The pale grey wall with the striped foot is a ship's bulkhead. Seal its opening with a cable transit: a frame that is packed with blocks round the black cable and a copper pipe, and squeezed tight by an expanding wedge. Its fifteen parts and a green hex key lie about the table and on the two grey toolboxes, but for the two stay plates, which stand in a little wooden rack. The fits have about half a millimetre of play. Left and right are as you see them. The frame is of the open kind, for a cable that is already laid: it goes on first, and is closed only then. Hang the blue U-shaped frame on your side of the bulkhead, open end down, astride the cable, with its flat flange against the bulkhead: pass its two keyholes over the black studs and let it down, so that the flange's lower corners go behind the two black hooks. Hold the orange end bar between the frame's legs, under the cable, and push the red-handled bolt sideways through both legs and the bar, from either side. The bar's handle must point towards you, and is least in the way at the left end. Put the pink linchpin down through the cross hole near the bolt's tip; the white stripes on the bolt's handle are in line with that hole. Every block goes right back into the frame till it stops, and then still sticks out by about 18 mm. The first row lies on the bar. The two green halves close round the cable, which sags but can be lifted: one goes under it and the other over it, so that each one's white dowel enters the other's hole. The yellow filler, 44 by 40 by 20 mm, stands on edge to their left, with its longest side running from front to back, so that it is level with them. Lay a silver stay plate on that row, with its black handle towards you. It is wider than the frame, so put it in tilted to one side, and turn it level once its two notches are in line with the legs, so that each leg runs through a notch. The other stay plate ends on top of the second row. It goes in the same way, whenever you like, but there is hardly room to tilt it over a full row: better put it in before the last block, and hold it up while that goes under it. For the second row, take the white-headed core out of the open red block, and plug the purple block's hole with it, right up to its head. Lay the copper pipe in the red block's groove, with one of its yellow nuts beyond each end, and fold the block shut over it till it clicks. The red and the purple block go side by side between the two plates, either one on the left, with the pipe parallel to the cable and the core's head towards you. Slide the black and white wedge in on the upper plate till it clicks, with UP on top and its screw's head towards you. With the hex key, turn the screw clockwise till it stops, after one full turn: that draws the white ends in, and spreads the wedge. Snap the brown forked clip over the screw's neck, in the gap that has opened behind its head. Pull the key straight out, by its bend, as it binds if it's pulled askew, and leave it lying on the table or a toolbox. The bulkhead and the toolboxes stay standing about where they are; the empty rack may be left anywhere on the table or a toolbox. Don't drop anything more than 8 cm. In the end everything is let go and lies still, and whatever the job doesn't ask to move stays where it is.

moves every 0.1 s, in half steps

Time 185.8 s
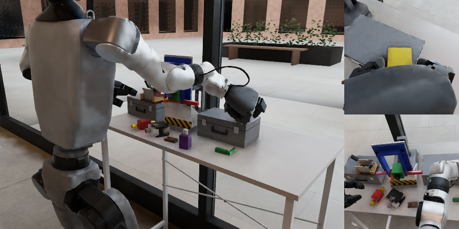C517 R557573471517571568597498478056e498537435 L464562504582506444553528580035e393536483

R501518507
R500512506
R498508501
R497506500
R498504501
R498504501
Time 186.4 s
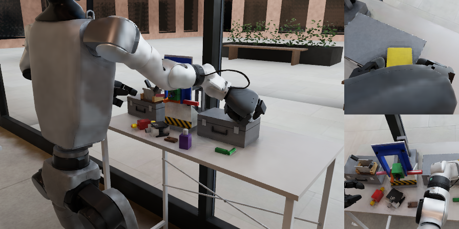C517 R557575472517571568597498477056e499535435 L464562504582506444553528580035e393536483

R497504500
hold
hold
R498502501500500500460
R498502501500498500460
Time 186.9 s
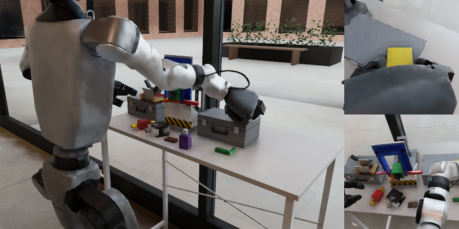C517 R557575472517571568597499477046e499535435 L464562504582506444553528580035e393536483

R500502500500500500460
R500502500500500500460
R500502500500500500460
R499502498500500500460
hold
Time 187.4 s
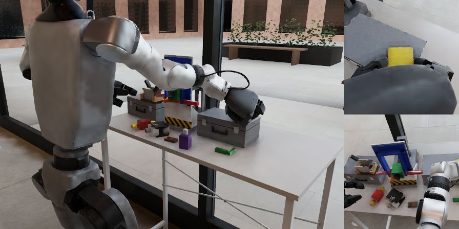C517 R557575472517571569597498477043e499535435 L464562504582506444553528580035e393536483

hold
hold
hold
R495486497 L525498480503496497495
R493470495499498498490 L550498459505494496495
R491468508495486476490 L566498442505494496500
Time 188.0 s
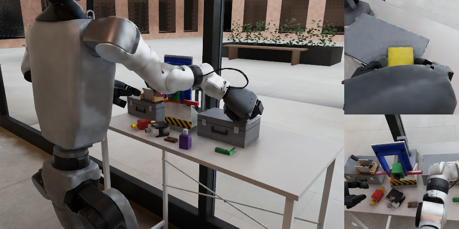C517 R555574471516571568598499479043e497538434 L469562500584505446551526582035e394538482

R494470521492474448490 L569496440505494496500
R483472536492460433490 L544498459504496499500
R480464541492454424490 L520500477
R465464539495450425490 L505502493
R452464534499446426490 L503500495
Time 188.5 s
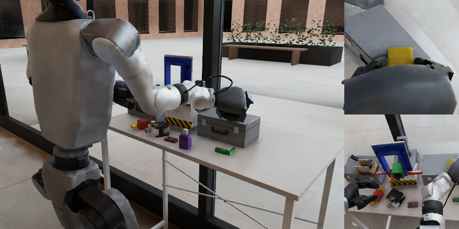C517 R550573475527567569589456507043e490550425 L476562494586505449549525584035e398542481

R437464523502442429490 L503500495
R428462515502440432490 L503498495
R413460507503436436490
R402458500506434439490
R387460501508432442490
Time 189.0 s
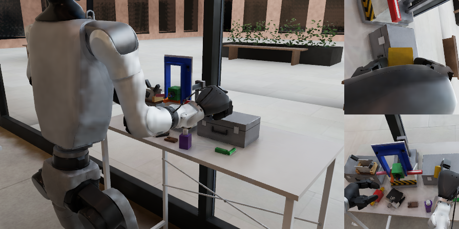C517 R533569474521556580550423541043e485557408 L476562494585506448549524584034e398542481

R374462504509430447490
R363470516509430452490
R358478523509432458490
R357484534508434464490
R360490540508436467490
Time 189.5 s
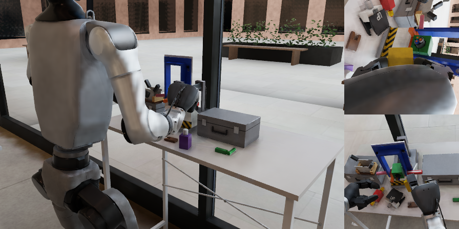C517 R504565479495549587498413549043e486556399 L476562494585506448549524583034e398542481

R381492540506444473490
R401498536504452480490
R445502519502474490490
R478502506500490497490
hold
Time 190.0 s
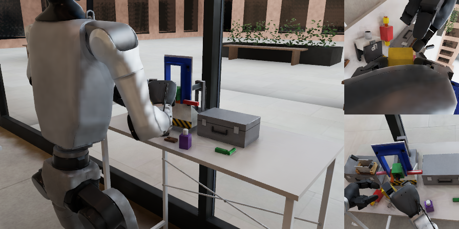C517 R488564485478549584475414544043e488556404 L476562494585506448549524583034e398542481

R507498499
R507496499
R507496499
R509496498
R507498499
R503498500
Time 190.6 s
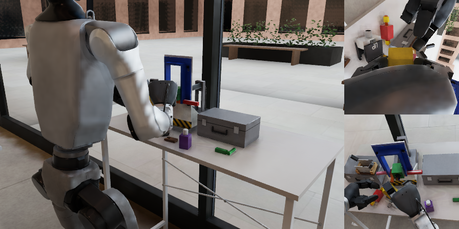C517 R488564485478549584476414544043e488556403 L476562494585506448549524583034e398542481

hold
hold
L506502500
L511502498497502500500
L514504495
L513508497
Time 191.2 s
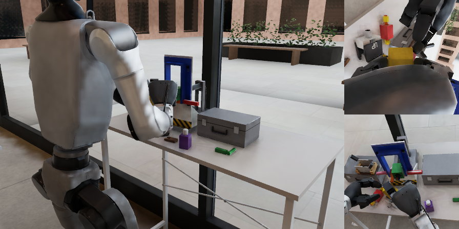C517 R488564485478549584476414544043e488556403 L479561493585504447551524583034e400543482

L513508497496502501500
L510508499
L509508498
L509506495
L513504494
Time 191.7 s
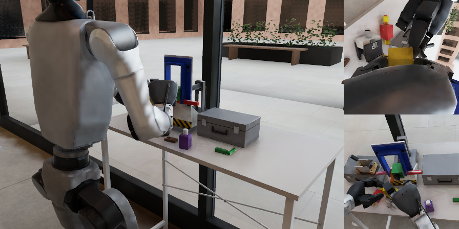C517 R488564485478549584476414544043e488556403 L481562492584503446552526582034e402544482

L513506494
L513506494
L509506495
L504504499
L501504502
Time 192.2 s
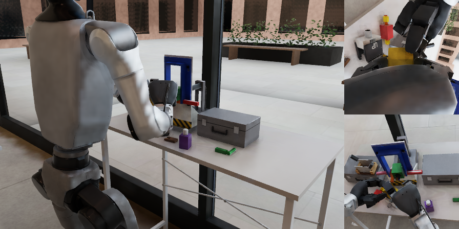C517 R488564485478549584476414544043e488556403 L484562490584503446552526582034e404545482

L500504503
L500504503
hold
hold
hold
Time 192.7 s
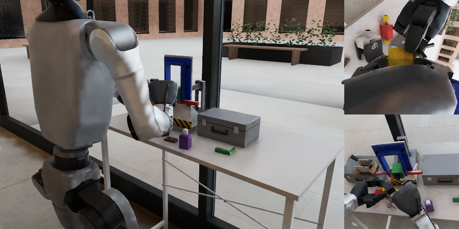C517 R489564485478549584476414544043e488556403 L484562491584504446551526582034e405545482

hold
hold
L500500500500500500467
L500500500500500500467
L500500500500500500478
L500500500500500500485
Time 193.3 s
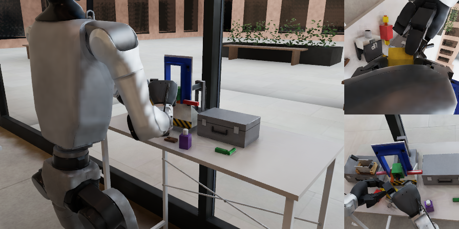C517 R488564485478549584476413544043e488556403 L484563491584504446551526582018e405545482

L500500500500500500485
L500500500500500500485
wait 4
R500500500500500500518
R500500500500500500518
R500500500500500500515
R497500500500500500510
R497500500500498500508
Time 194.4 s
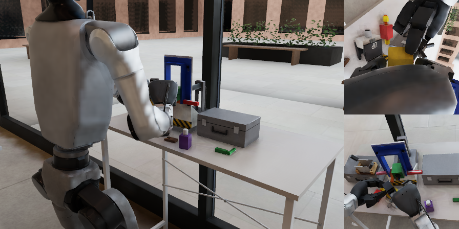C517 R489564485479549585476413544050e488556403 L484563491584504446551526582018e405545482

R499500498500498500507
R499500498500498500506
R497500500500500500506
R502492487500500500505
R507486475500500500505
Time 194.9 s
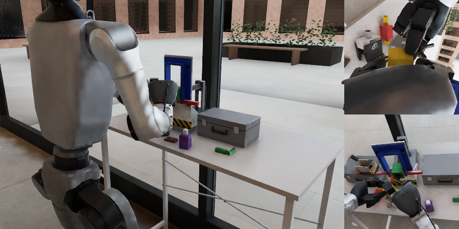C517 R488564484478549584476414544051e488556402 L484563491584504446551526582018e405544482

R517468459499502498505 L502496499517508501490
R526454454497504497505 L502496496534516502490
R549426452492510491505 L503492495555528502490
R568406456485514486505 L503490492566534503490
R584392459483518483505 L505490493575538504490
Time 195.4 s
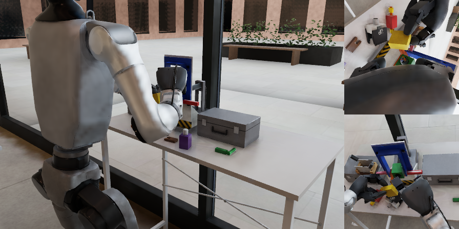C517 R498552474486558581473420553051e493551391 L484561490574525438564501577018e405541486

R588390463483520483505 L503492492575538504490
R589390465483522486505 L502492493575538504490
R590390466483522486505 L502492493575538504490
R590390464483524486505 L502490496576540502490
R590390464481524485505 L502490496578540504490
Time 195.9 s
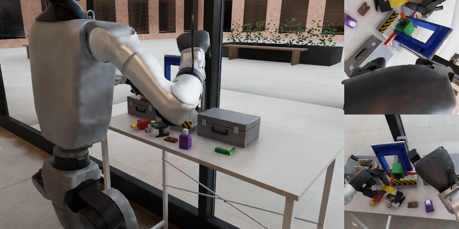C517 R516530467505571571472433569051e504538386 L485559489555561444583467545018e408534491

R592388462481526485505 L502490499576540505490
R593388461481528485505 L502490499576538505490
R595392460483530486505 L498490501575538504490
R595392457483530486505 L498490501576540505490
R584406459485528489505 L498490504575540507490
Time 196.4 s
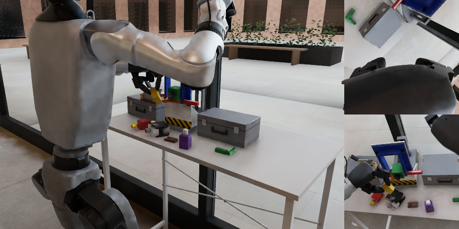C517 R534507460526578557477448582051e512521386 L485557489539588472591458496018e410527495

R572420461486524491505 L500490506575540507490
R547458475492516497505 L499492508575538507490
R528482483497510500505 L501492507576538505490
R515496490500506503505 L501496507576538505490
R511490491503506500505 L502498509576536505490
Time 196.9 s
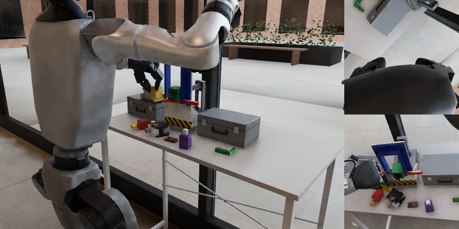C517 R540501457532581550481454587051e513514387 L485556489532594513583478449018e413521497

R511488491503506500505 L504500507568532505490
R511488491504506499505 L505500506558528503490
R508488493504504499505 L504500505534516502490
R506492495502502499505 L503496503516506500490
R503494497502502499505 L503494503
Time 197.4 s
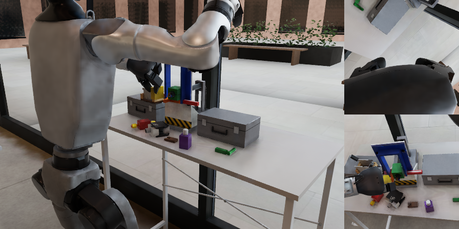C517 R541500456533580550483453587051e513514387 L485557489533588535574499433018e415519498

R502496499500500500505 L504492505
R498498501500500500505 L505492506
R498500501500500500505 L505492506
R500504500498500501505 L505494506
R500504500500500500505 L504494505
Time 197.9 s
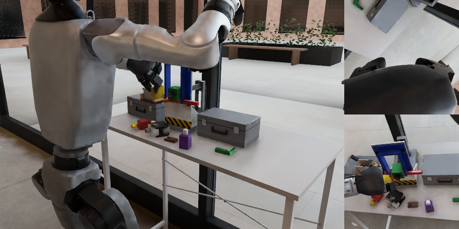C517 R541499456533580550484452586051e513513387 L485557489533587535574499433018e415519498

R500502500500500500505 L504496505
R498502501500500500505 L501496502
R498498501500500500505
R498498501500498500505
R500500500500498500505
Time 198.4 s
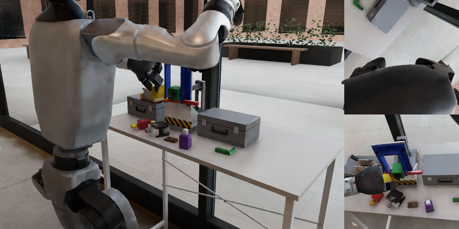C517 R541499456533580550483452586051e513513387 L486556489534587536575498434018e415519498

R500502500500500500505
R500500500500500500505
R502500499500500500505
R502500499500500500505
R500500500500500500505
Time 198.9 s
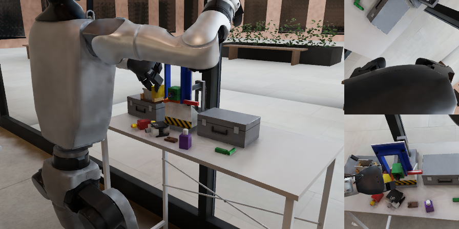C517 R541500456533580550483453587051e513513387 L486556489534587536575498434018e415519498

R500498500500500500505
R500498500500500500505
R500500500500500500505 L504504505
R500502500500500500505 L508506509501498502490
R500500500500500500505 L511508512
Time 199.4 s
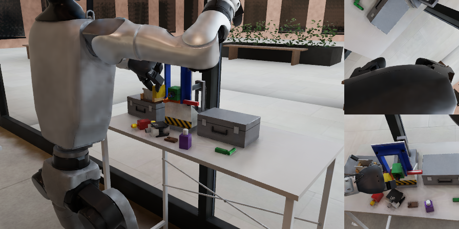C517 R541499456533580550483453587051e513513387 L487556490534587536575498434018e416519498

R500500500500500500505 L511510512
R500500500500500500505 L509512511503498503490
R500500500500500500505 L507510508
R500500500500500500505 L508510506
R500500500500500500505 L511508509
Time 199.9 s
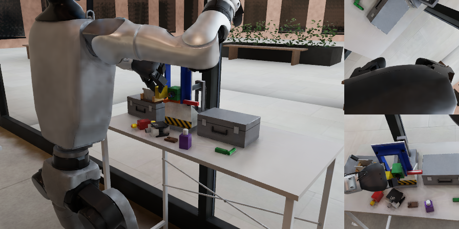C517 R541499456533580550483453587051e513513387 L489557492533587538576500435018e418519498

R500500500500500500505 L514508507
R500500500500500500505 L511508506
R500500500500500500505 L509506508
R500500500500500500505 L511504509497500500490
R500500500500500500505 L511502509
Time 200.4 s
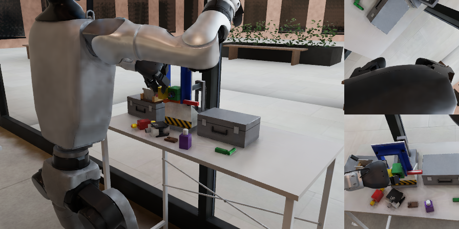C517 R541499456533580550483453587051e513513387 L491558494532586539576500435018e421520498

R500500500500500500505 L509502511
R500500500500500500505 L509502511500502500490
R500500500500500500505 L508504509
R500500500500500500505 L505504506
R500500500500500500505 L503502503
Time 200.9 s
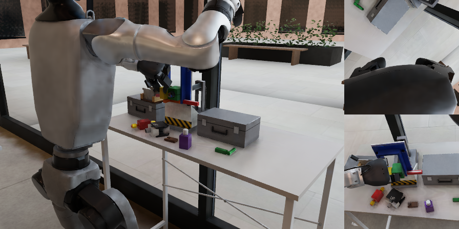C517 R541499456533580550483453587052e513513387 L492558496532587538576500435018e422520498

R500500500500500500505
R500500500500500500505
R500500500500500500505 L502500499500500500516
R500500500500500500505 L503500500500500500516
R500500500500500500505 L503500500500500500513
R500500500500500500505 L500502500500500500509
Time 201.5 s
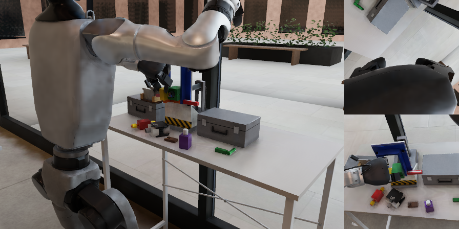C517 R541499456533580550483453587052e513513387 L493558496533586538576500435023e422519498

R500498500500500500505 L497504500498500501507
R500500500500500500505 L499502498498500501506
R500500500500500500505 L497502500498500501505
R500502500500500500505 L497502500498500501505
R500500500500500500505 L491496489
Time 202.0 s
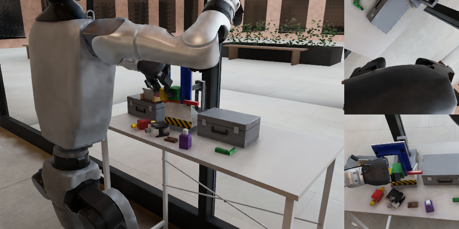C517 R541499456533580550483453586052e513513387 L493558496533586538576500435025e422520498

R500500500500500500505 L483490480
R500500500500500500505 L481490472502498485500
R500500500500500500505 L484490469502498469500
R500500500500500500505 L493492471506498447500
R500500500500500500505 L503488476507498432500
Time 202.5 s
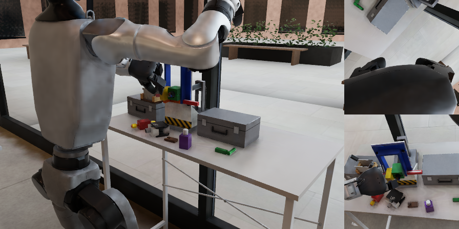C517 R541499456533580550483453586052e513513387 L489559491546580539576487437025e416525496

R500500500500500500505 L513488481511498424500
R500500500500500500505 L518486484512498423500
R500500500500500500505 L520490493514496434500
R500500500500500500505 L516492500514494446500
R500500500500500500505 L508494503509496468500
